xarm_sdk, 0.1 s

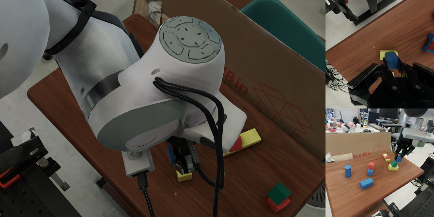R 536 -49 99, 1 1 -100, 44 90 1, 29. Camera 328 -243 792, 31 36 -88, 75 -66 0
arm.set_servo_cartesian([536.5, -49.4, 98.5, 179.2, 0.0, 153.7])
arm.set_gripper_position(279)

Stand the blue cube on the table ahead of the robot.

arm.set_servo_cartesian([518.6, -26.6, 114.8, 180.1, 0.1, 160.1])
arm.set_gripper_position(2)
